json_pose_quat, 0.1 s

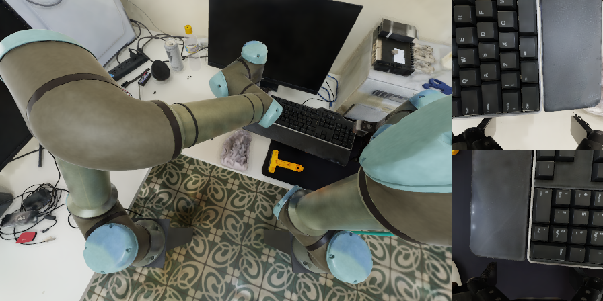R 360 -503 67, 0 -1 -100, 95 -32 0, 87. L 539 -60 63, 0 1 -100, -90 43 0, 87. Camera 60 1 763, 38 2 -92, 3 -100 -1
{"right": {"position": [0.360, -0.503, 0.067], "rotation": [0.004, 0.812, 0.583, -0.003], "gripper": 0.087}, "left": {"position": [0.539, -0.060, 0.063], "rotation": [0.004, -0.535, 0.845, 0.004], "gripper": 0.087}}

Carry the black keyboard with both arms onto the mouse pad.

{"right": {"position": [0.353, -0.516, 0.066], "rotation": [0.003, 0.812, 0.584, -0.001]}, "left": {"position": [0.530, -0.080, 0.064], "rotation": [0.002, -0.532, 0.847, 0.001], "gripper": 0.088}}
